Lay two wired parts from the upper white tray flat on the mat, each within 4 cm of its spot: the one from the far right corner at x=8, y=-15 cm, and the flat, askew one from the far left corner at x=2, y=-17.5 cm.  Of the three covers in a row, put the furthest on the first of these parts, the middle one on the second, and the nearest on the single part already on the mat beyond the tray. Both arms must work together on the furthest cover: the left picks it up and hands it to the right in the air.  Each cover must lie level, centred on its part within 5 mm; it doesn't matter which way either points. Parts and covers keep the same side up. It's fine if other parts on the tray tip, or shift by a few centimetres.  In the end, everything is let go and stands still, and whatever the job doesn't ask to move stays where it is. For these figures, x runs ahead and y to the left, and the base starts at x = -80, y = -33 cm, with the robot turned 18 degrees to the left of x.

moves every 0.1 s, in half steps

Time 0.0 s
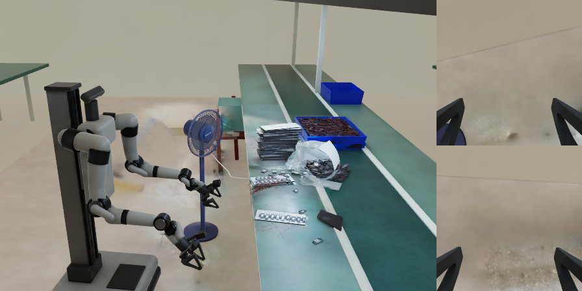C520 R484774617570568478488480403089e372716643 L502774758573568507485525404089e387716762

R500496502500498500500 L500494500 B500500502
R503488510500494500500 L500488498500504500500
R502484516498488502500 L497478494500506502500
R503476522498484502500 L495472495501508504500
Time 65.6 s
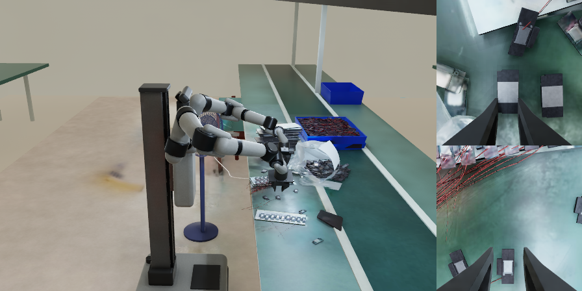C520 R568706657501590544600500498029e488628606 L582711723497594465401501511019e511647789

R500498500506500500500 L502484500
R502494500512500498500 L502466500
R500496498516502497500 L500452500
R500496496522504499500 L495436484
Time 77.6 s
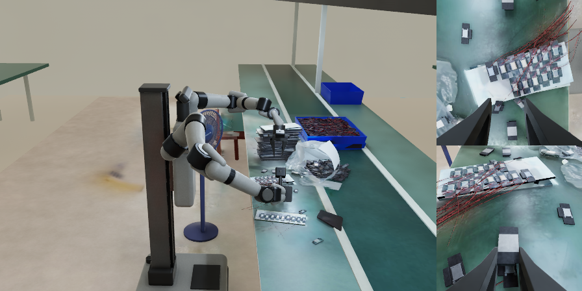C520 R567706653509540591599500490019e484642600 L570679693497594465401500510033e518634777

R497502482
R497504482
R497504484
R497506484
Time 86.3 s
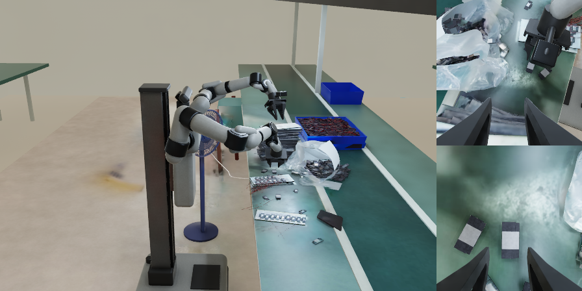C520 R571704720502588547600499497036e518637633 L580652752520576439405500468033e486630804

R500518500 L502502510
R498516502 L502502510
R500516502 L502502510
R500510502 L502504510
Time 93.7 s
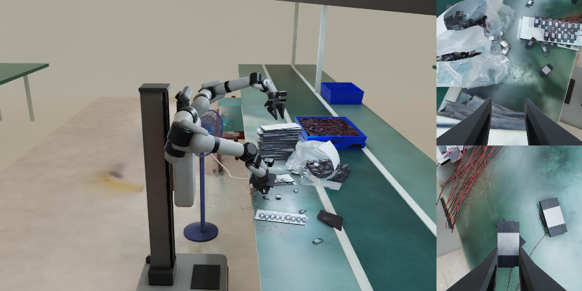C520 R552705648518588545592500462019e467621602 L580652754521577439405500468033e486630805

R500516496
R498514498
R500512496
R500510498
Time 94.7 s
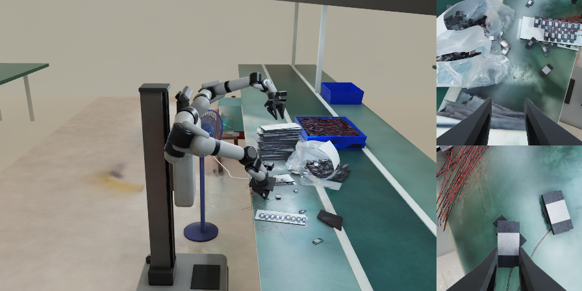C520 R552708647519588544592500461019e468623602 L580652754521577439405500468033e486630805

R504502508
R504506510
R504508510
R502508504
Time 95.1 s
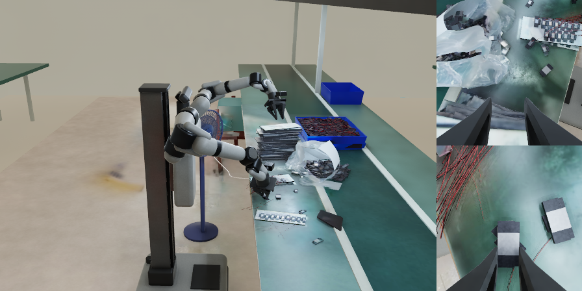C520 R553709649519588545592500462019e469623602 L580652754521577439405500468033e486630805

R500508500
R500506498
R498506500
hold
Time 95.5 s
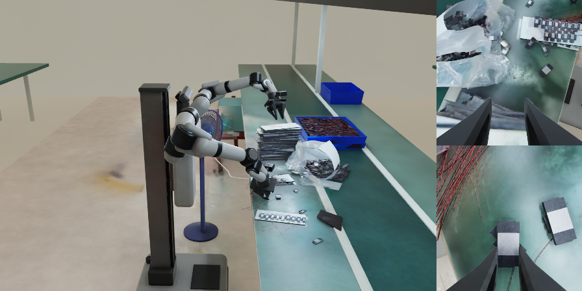C520 R553710649519588544592500461019e470624602 L580652754521577439405500468033e486630805

hold
hold
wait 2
R500500500500500500514
R500500500500500500514
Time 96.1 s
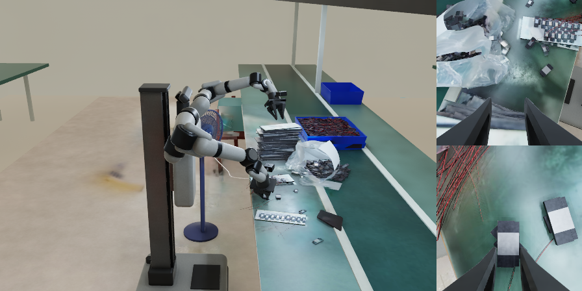C520 R553710649519588544592500461027e470624602 L580652754521577439405500468033e486630805

R500500500500500500510
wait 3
R500492500
R500484500
R500466502
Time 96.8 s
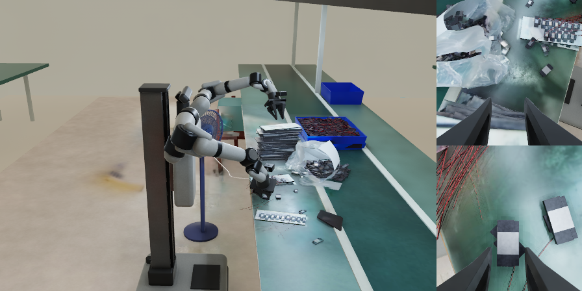C520 R553710649519588544592500461032e470624602 L580652754521577439405500468033e486630805

R502448504
R503444522500494498500
R507450532500488498500
R501466546500474500500
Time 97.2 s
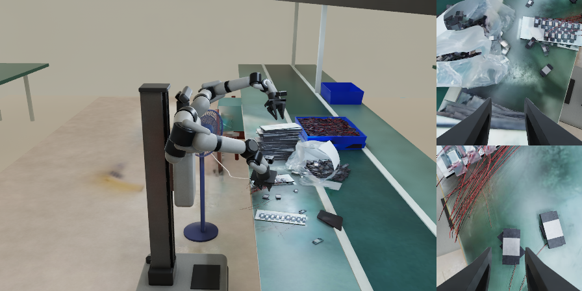C520 R553702652516588545594500466032e469622603 L580652754521577439405500468033e486630805

R504476554500464500500
R506484566500460500507
R508486574502458500507
R510490574502458498506
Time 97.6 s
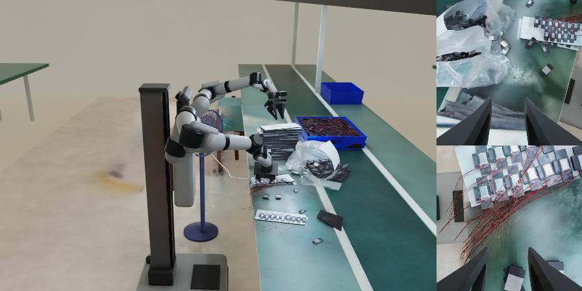C520 R554699664504588548599501489038e476623603 L580652754521577439405500468033e486630805

R510492574500460498500
R506496574500460500505
R504494576500458500500
R506494574500458500505
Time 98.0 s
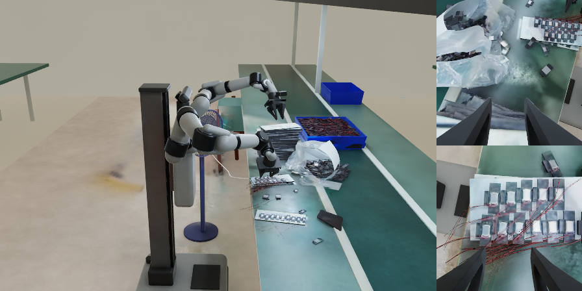C520 R556699680490588546598500520043e489628607 L580652754521577439405500468033e486630805

R506492576502458500500e565536522
R506494576502458500505e565540528
R504498574500460502500
R504498574500460502505
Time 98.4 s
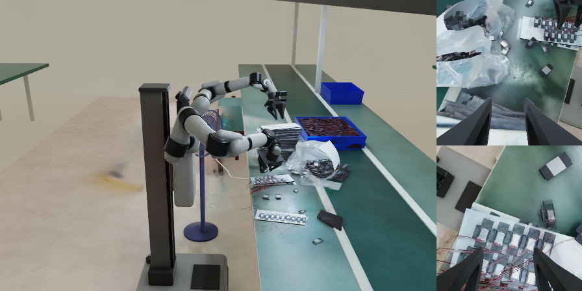C520 R557698693479588543590501543048e501634611 L580652754521577439405500468033e486630805

R504492576502458500500
R506490576502458500500
R504494576500458500500
R504496572500460500505
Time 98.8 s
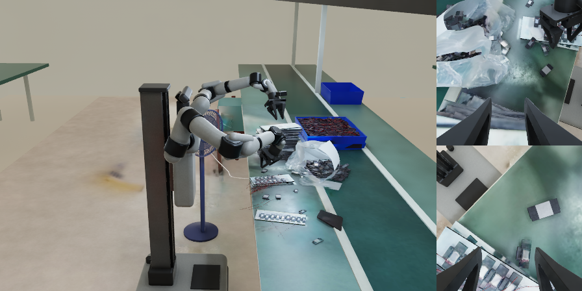C520 R558698707467588536575501567051e513640622 L580652754521577439405500468033e486630805

R502494568500462500505
R504498554500466500505
R503502546500468500500e530498559
R503510538500474500500e524490553
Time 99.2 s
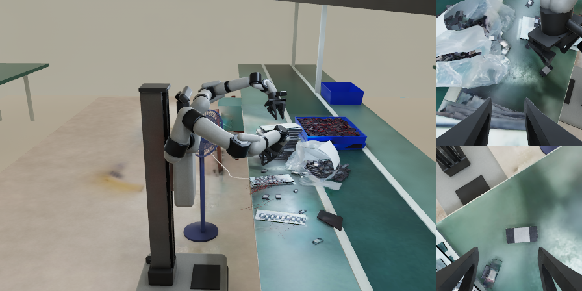C520 R559698719460587528556500583057e521645634 L580652754521577439405500468033e486630805

R501512532498480500500
R501516526500488498500
R500524516
R500526506e503488518
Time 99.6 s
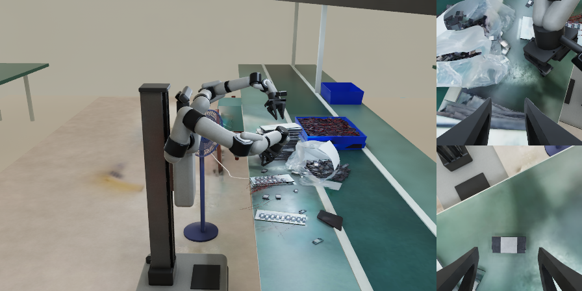C520 R559703724458587524549500587057e524645641 L580652754521577439405500468033e486630805

R502520504e501478518
R504508502
R506498506
R502506502
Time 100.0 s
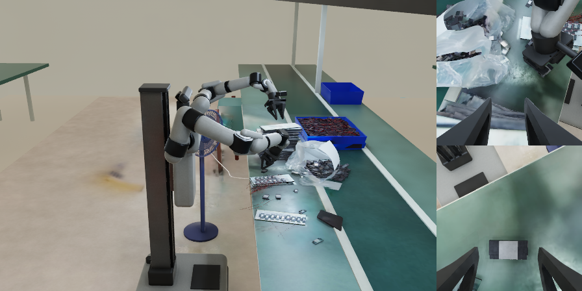C520 R559706725458588523549500587057e524643642 L580652754521577439405500468033e486630805

R504510500e500488510
R502512500e500486512
R502508498
R504494504
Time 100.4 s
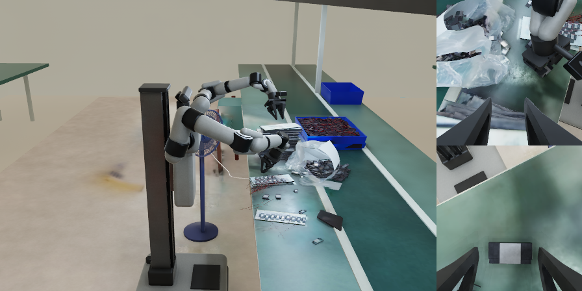C520 R559710724457588523549501587057e524643644 L580652754521577439405500468033e486630805

R504494502
R504494502
R504494502
R504494502
R504494500
R504494500
R502494500
R502494500
R502494500
R502496500
R502496500
R502496500
R502496500
R502496502
hold
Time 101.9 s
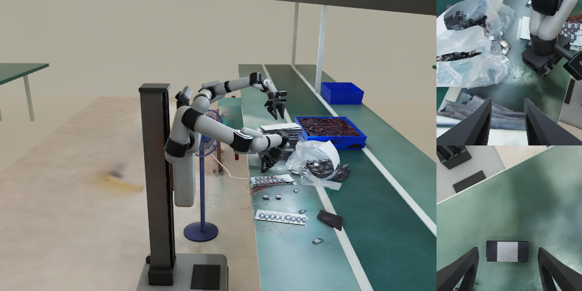C520 R559709725458588523549500587057e524642644 L580652754521577439405500468033e486630805

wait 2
R500502498
R502506496
R502510496
R502512496
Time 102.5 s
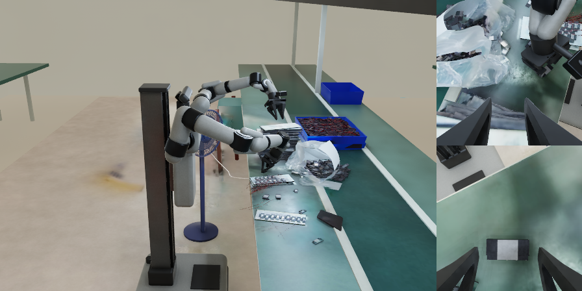C520 R560709724458588523549500587057e524642644 L580652754521577439405500468033e486630805

R498512500e500492508
R498514500e500490510
R496510500
hold
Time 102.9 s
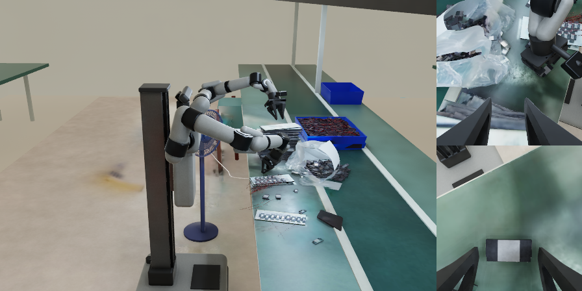C520 R560711724458588523549500587057e524642645 L580652754521577439405500468033e486630805

hold
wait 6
R500502498500502502494
R500502498500502502494
R500502498500500500488
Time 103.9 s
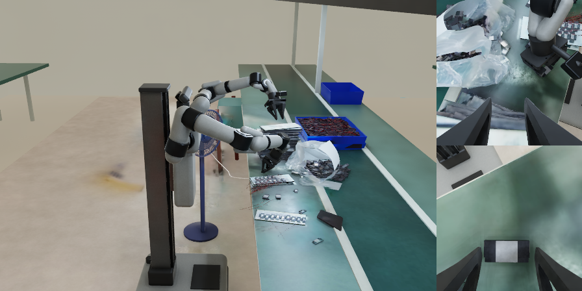C520 R560711724458587524549500587049e524641645 L580652754521577439405500468033e486630805

R500502498500500500488
R500502498500500500488
R500502498500500500493
R500502498500500500494
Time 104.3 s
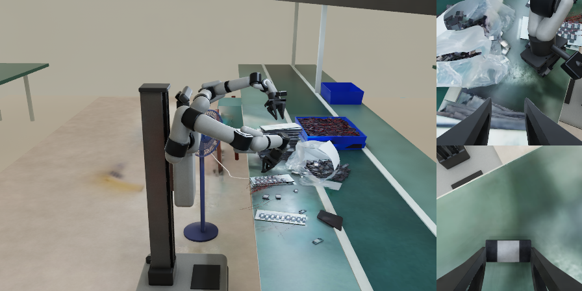C520 R560711725458587524549500587042e524641645 L580652754521577439405500468033e486630805

R500500498500500500494
R500500498500500500504
hold
R498492500
R498486500
R500468500
R500452498e494462502
R511436482498502500500e488454494
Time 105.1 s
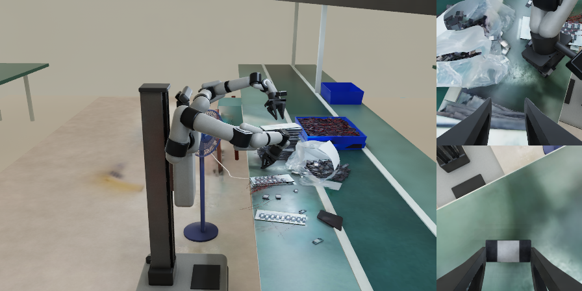C520 R559706726457587525549499587042e523639645 L580652754521577439405500468033e486630805

R519430467496504498500
R528454443496516500500
R534474433498528500500
R530488441498526500500
